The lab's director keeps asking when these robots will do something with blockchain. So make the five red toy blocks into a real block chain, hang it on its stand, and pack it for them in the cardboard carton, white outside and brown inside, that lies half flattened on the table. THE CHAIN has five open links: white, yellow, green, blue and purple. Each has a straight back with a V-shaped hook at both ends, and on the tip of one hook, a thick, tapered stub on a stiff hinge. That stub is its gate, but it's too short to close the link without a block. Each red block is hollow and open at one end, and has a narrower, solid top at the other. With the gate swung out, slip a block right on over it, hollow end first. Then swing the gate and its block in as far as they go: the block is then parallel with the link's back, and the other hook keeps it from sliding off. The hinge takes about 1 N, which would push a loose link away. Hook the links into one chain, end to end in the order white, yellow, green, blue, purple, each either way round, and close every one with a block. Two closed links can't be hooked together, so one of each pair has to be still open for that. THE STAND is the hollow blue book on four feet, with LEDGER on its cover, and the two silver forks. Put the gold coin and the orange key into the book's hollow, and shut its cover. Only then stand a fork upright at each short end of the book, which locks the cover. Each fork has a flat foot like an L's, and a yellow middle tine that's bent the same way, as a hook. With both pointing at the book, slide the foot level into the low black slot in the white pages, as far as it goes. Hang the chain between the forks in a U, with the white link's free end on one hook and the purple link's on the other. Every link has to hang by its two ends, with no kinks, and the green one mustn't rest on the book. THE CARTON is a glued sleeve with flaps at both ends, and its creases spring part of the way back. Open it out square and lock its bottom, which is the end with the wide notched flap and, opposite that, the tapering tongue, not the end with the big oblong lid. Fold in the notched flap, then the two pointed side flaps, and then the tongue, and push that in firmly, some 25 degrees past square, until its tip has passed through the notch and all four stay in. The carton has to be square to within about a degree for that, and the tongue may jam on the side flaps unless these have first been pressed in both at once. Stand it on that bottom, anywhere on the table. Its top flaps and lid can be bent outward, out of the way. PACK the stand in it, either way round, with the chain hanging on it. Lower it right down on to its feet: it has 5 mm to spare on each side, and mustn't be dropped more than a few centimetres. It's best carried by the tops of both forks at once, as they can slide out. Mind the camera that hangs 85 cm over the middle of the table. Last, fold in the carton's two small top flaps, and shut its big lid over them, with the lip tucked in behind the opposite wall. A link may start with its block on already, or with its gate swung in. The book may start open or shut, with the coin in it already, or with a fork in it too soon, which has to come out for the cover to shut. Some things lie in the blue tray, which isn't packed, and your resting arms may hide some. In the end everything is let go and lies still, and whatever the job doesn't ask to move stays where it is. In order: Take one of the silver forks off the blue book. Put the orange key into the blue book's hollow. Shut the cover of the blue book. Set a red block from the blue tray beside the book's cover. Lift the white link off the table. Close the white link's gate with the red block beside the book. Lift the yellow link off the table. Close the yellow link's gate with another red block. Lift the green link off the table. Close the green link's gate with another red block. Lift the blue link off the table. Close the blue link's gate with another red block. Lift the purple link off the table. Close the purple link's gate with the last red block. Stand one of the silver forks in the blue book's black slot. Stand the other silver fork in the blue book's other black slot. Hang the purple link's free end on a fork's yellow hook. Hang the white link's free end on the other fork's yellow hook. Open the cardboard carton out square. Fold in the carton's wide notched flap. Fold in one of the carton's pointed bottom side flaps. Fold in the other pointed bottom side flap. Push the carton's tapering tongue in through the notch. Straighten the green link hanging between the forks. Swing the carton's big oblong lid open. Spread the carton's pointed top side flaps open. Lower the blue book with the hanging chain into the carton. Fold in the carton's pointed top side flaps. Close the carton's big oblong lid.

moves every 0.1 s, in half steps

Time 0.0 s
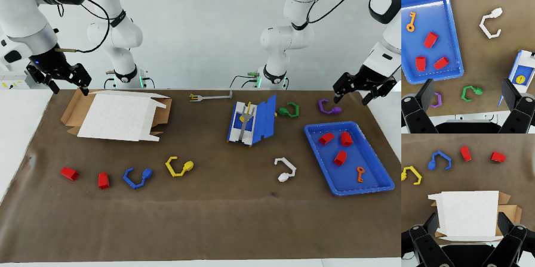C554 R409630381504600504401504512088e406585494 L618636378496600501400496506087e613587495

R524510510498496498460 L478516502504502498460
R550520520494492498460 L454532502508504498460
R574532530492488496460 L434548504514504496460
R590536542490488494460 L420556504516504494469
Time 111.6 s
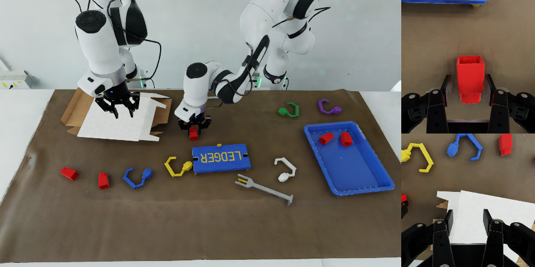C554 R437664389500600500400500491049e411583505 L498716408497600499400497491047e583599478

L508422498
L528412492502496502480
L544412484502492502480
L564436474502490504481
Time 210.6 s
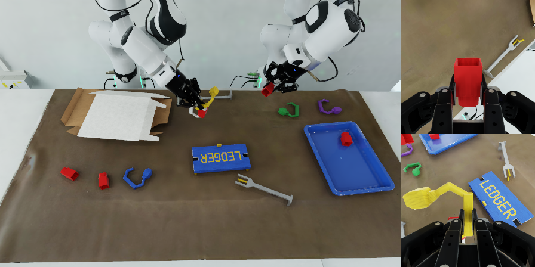C554 R507668403568570480460513409014e425586522 L569664424458589515427456552030e620586531

L432470544504490512490
L430468544504490514490
L426466544506488514490
L414460548508486516490
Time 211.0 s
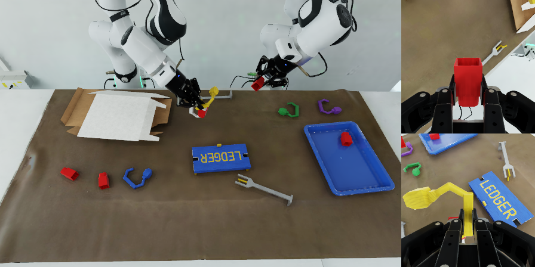C554 R507668403568570480460513409014e425586522 L558660428452586517427450546030e620587533

L434468542504488512490
L432468540504488512490
L428464540506488514490
L418462540508486516490
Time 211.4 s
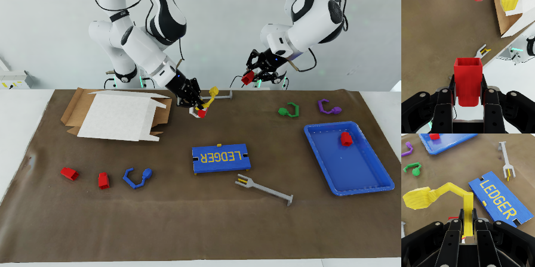C554 R507668403568570480460513409014e425586522 L548656433448583519427445540030e620587534

L408470536508484516490
L400478528510482518490
L412486518508484516490
L420508504508484514490
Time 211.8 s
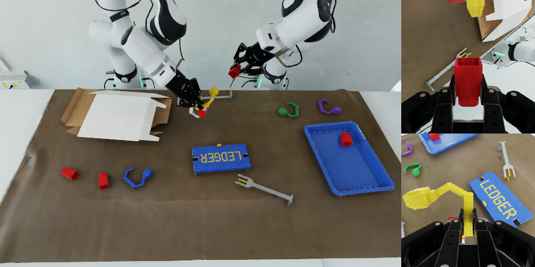C554 R507668403568570480460513409014e425586522 L536652437441578520429438532030e620587534

L428526492508486514490
L434538486508486512490
L442540484508488510490
L452536484506490508490
